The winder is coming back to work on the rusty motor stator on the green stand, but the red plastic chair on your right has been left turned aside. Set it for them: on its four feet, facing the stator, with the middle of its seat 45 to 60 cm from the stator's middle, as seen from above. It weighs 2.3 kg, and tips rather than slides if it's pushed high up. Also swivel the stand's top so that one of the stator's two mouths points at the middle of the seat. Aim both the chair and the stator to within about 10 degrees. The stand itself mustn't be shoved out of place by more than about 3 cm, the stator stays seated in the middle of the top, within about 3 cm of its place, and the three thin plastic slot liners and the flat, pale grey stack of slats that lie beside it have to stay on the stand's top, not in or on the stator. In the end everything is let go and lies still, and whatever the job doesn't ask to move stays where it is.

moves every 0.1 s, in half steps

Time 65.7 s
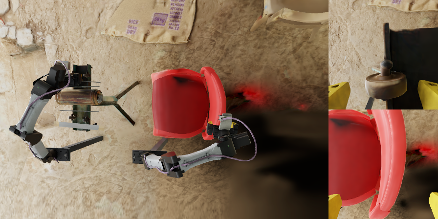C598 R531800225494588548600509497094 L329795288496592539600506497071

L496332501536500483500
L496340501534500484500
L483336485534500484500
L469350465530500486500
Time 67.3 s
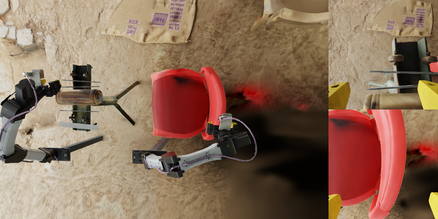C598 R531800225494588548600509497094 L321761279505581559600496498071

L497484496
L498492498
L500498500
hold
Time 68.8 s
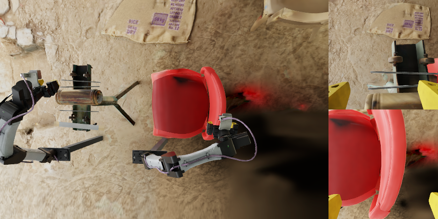C598 R531800225494588548600509497094 L320758278506579561600494498071

L502506500
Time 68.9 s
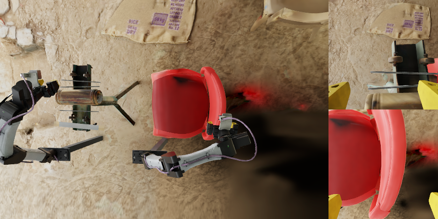C598 R531800225494588548600509497094 L320758278506579561600494498071

done
